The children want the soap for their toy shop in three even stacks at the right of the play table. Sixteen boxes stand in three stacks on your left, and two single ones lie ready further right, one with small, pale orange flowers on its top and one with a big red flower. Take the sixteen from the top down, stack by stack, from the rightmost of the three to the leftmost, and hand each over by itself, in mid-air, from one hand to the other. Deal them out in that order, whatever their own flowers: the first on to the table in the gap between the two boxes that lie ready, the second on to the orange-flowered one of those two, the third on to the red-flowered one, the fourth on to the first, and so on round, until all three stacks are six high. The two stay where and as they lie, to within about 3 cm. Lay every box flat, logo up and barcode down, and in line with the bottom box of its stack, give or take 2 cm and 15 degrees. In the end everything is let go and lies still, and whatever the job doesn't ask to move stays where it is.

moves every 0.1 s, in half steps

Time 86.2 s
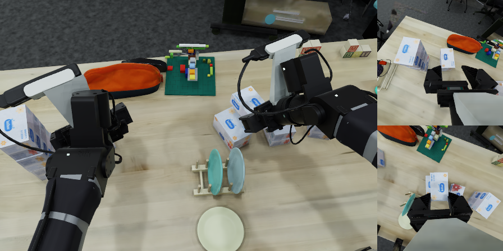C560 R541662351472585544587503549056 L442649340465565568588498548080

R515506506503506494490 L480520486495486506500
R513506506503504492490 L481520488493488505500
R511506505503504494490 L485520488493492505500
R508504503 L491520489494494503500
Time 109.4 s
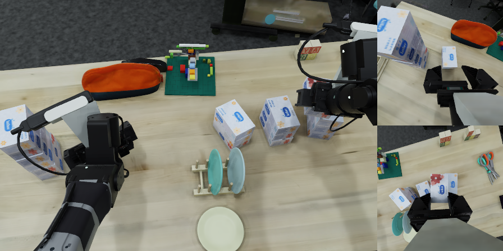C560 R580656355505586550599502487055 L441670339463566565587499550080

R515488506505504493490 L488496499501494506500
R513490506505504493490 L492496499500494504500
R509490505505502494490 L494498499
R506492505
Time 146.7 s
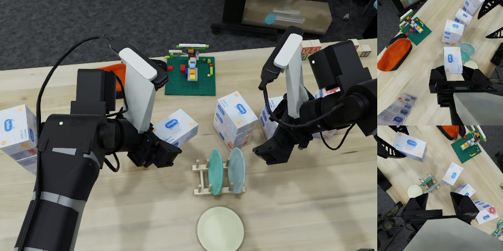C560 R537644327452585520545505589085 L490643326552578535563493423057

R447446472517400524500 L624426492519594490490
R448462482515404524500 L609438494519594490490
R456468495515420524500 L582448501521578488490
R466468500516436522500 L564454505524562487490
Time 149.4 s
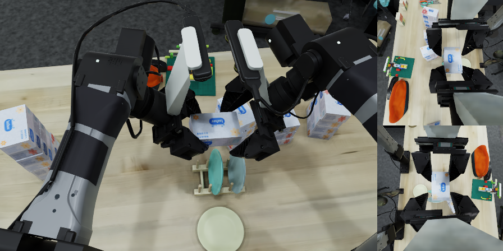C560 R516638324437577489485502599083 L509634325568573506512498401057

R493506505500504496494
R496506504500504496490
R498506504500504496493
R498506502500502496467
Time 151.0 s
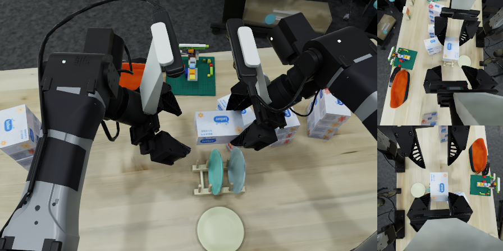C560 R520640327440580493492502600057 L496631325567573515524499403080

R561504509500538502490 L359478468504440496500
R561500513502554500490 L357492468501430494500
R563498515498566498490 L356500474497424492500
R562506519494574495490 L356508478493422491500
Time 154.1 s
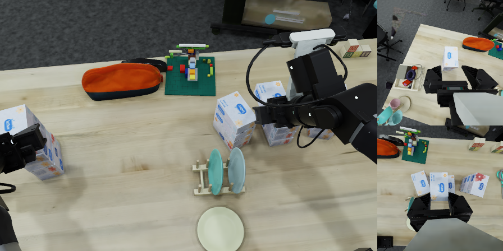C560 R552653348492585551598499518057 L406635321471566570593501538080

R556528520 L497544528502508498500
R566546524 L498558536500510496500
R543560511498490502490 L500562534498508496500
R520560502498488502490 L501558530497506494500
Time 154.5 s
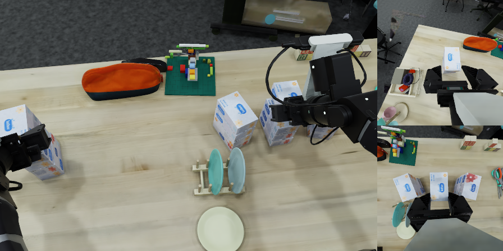C560 R563660353494585553599498514057 L405642325473564571594501535080

R498548496498488504490 L499540522498504496500
R493534495496490504490 L498528516
R492518497498492504490 L499520510
R494508499498494504490 L499516508
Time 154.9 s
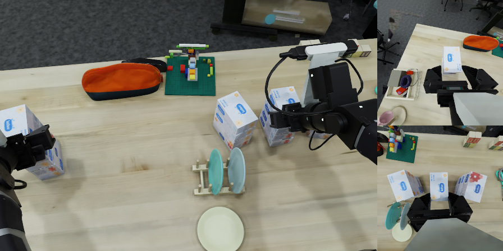C560 R563665352493585553599498517057 L405645327474564572594501534080

R494508499498494504490 L497514506
R494506499498494504490 L497512506
R494506499498496502490 L499512506
R496506498498496502490 L497510506
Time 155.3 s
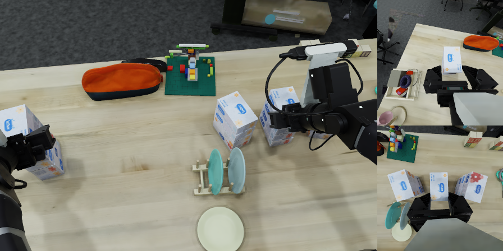C560 R563665352492585553598498518057 L405646327474565572594500534080

R496506498 L499508506
R496506500 L500504504
R498504500498498502528 L502498504500502498462
R500502500498498502528 L502496502500502500462
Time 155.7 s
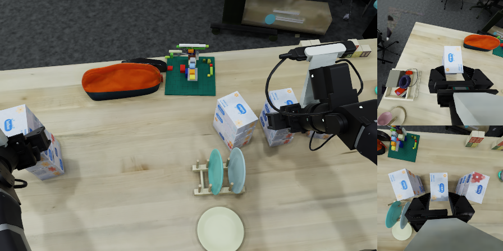C560 R563665352490585552598499519074 L405647327474566571594500534060

R500502500498500500518 L502496502502502500483
L500496502502500500484
L502496502500500500484
L500496502500500500484
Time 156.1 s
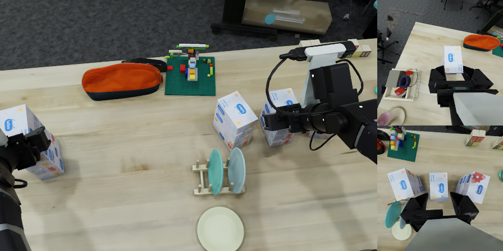C560 R563666352490585552598500519083 L405647327474566571594500534059

R498490498 L506484501
R500484496 L512474497
R503466488 L547456495500510500490
R502444486 L577442495502520502490
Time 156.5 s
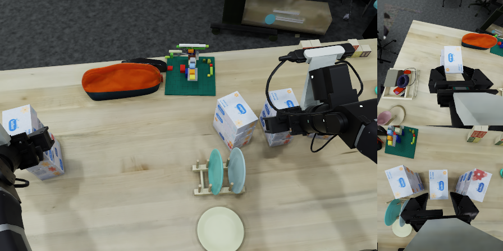C560 R564667349491588547598500519083 L409646327478568570595498531059

R502420484508500503500 L603436496504538504490
R502400484514500504500 L613430501507552505490
R502394482516500504500 L618428505509562507490
R500398480514500504500 L624426508513568510490
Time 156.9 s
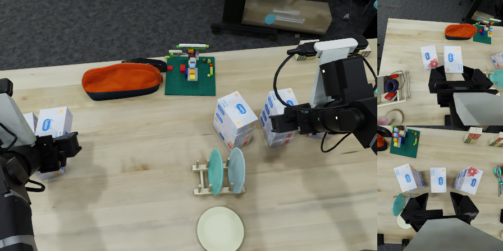C560 R565657345491587548598500519083 L428644325500573569599493508059

R487408474512496503500 L628428509515572512490
R475416471512490503500 L628432507517572512490
R457426467512468503500 L628438505517574512490
R448432466513450506500 L629442503517572510490
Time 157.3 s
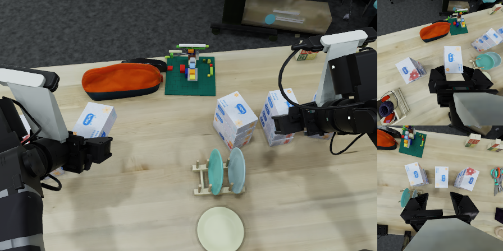C560 R561648340487587548596500527083 L450640326524573564596493471059

R438442463513430506500 L629448503515572508490
R428448458513416508500 L628458505513572506490
R422452457515410508500 L626466504511570505490
R416454458517406510500 L627470502511570505490
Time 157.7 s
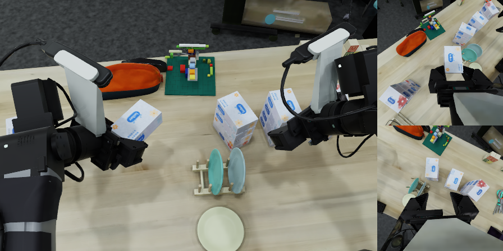C560 R552644333467585541579501561083 L472638326546573551578494438059

R416458460515406512500 L625470500512570503490
R414466464513404512500 L625470500512568503490
R413474468511404513500 L623472500512568501490
R415478472510404515500 L621474500512568501490
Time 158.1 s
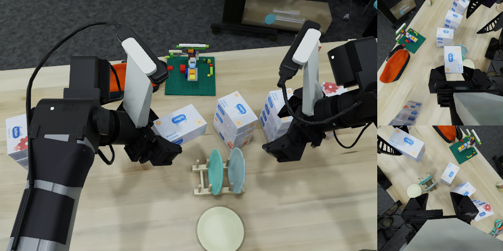C560 R541642328450584522545504589083 L493637326560574530551494414059

R422474477512404517500 L603476500512568499490
R428472480514404520500 L587476500512568499490
R443472485514420518500 L560476503514556498490
R455474491516436518500 L546474505517546494490
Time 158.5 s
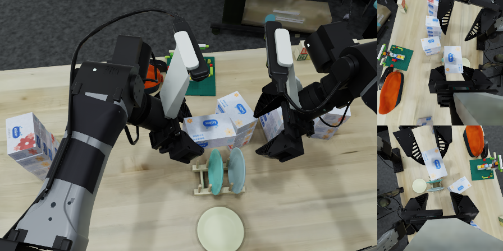C560 R532641326441581497504507600083 L506638325564576509522492403059

R469476492514460516500 L526472503517530494490
R479478494513476514500 L516472504515520494490
R485480492507486511500 L512474501511512493490
R487480492503492508500 L510476501509508493490
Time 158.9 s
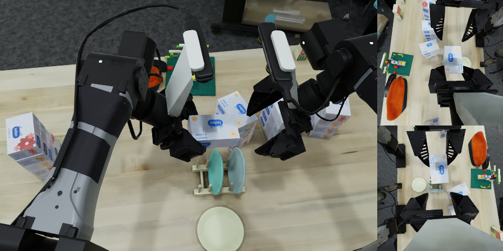C560 R531640326439579494492501600083 L508637326565576506514496401059

R487482494501494506500 L510478501507506493490
R489484495501496506500 L510478501507506493490
R491488495499496506500 L508482499505504494490
R494494495 L504488498
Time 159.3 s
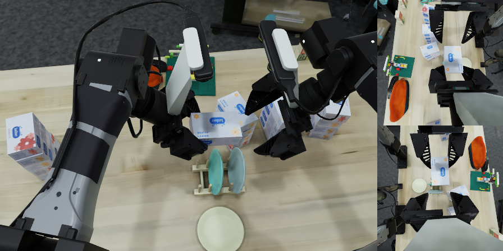C560 R529639325437578493490501599083 L509635326567574506512498401059

R496496498 L502494498
L502496500
hold
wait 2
R488500501
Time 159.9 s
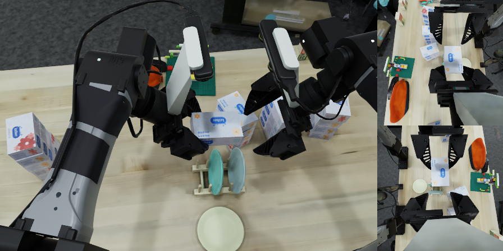C560 R529638325437577493489501599083 L509635326568573506511498401059

R476500501500498498500
R458500501
R445500502
R447500504498506496500
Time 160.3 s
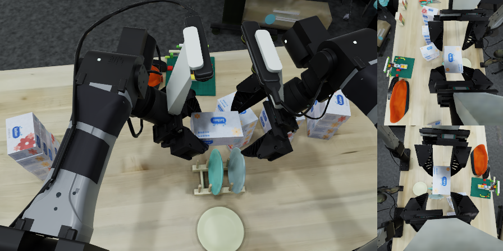C560 R521638323436576490484500599083 L509635326568573506511498401059

R457500503497508494500
R475502507497510494500
R487504511499510494500
R496506514501510494495
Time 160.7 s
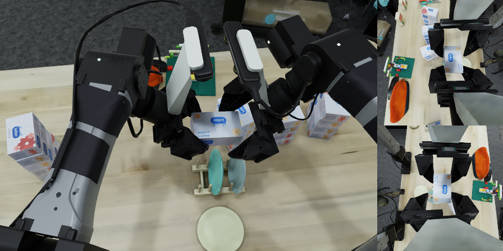C560 R515637322437577489485502599082 L509635326568573506511498401059

R500504514500508496495
R503504512500508496491
R505504513502506496493
R505504511502506496466
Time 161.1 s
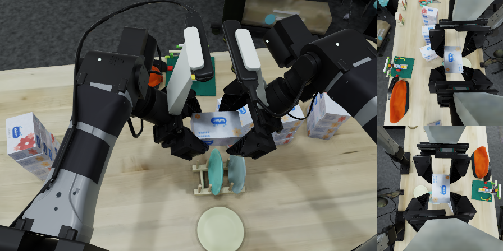C560 R515637323437577490486501599067 L510635325568573506511498401059

R503502508500506496469
R504502502498504498483 L495500506
R504502502498504498483 L496500504
R504502502498504498483 L498500504502500500523
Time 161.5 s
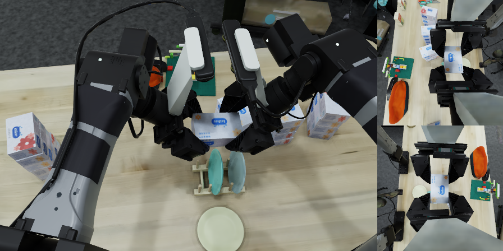C560 R515637324437578491486500599060 L510635325568573505511498401062

L498500504502500500523
L498500500500500500515
L498504498
R510498501 L483498494
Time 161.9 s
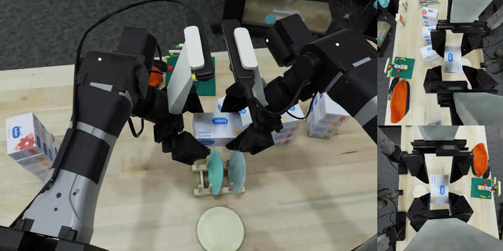C560 R516638324439578492489502599060 L510634326568573506511498401080

R522500502 L465494490
R549500512502506502490 L421486485500488500500
R574498523504514502490 L389480483504476498500
R592500527504538500490 L364478476508454497500
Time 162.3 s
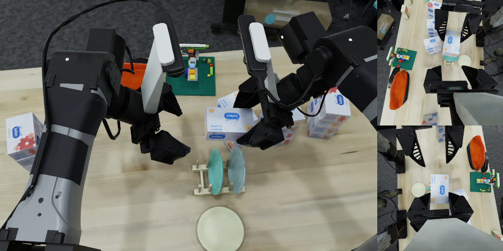C560 R524640328439579495498504600060 L496633326566574513522498403080

R598494523506554499490 L357484464507440495500
R598486527506570497490 L355494461503432494500
R601486532502580496490 L357504468499426492500
R603498536496586496490 L356516472495424491500
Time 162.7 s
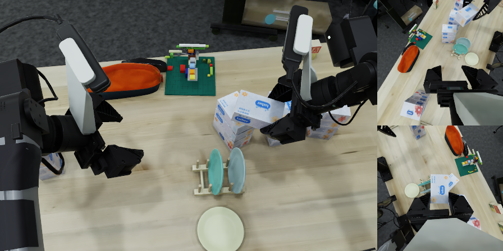C560 R537638334441579517527499596059 L472629322558571540554504416080

R606510540491590495490 L358520472495422489500
R606514544491592495490 L358524474497422488500
R608514544493594495490 L360526476497422488500
R610514545493594495490 L361530480497422488500
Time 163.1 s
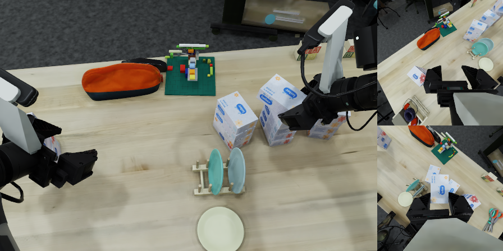C560 R555640344459582540571501570059 L441630320532568566587505452080

R614514545493596495490 L363536482498420486500
R614518545494596495490 L365546485496416485500
R612522543494598495490 L369556487496414483500
R601528536493598495490 L392564494494412481500
